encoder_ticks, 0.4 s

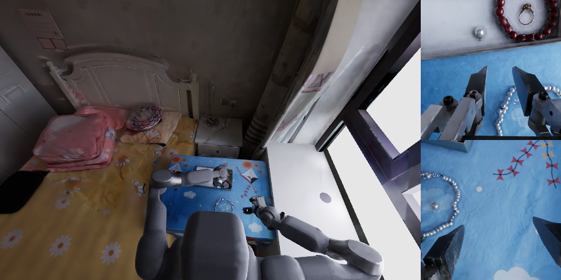R joints 27 8 -88 132 103 -28 37, 379 -233 127, 45 16 -88, 35 -94 0, 78. L joints -20 -78 73 -78 -150 30 -65, 517 -27 73, 15 -3 -99, -18 -98 0, 29. Camera -42 10 1292, 64 4 -76, 9 -100 2
2353,2135,1045,3545,3217,1728,2474,78,1817,1165,2880,1160,341,2386,1314,29

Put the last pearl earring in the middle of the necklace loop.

2353,2135,1045,3545,3217,1728,2474,78,1850,1130,2846,1312,328,2426,1307,30
